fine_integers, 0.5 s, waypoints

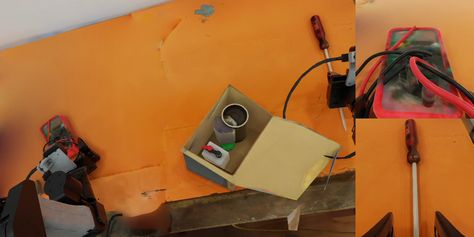R 413 -343 52, 80 -10 -59, -12 -99 0, 39. L 392 385 20, 85 41 -33, 43 -90 0, 89. Camera 151 -35 713, 35 13 -93, -17 -96 -20
41261,-34252,5196,27437,-1657,14023,3869,39153,38549,1958,-23107,-5268,-16479,8929

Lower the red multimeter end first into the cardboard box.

41272,-34250,5217,27470,-1611,14004,3858,39309,38545,2096,-23116,-5202,-16436,4588
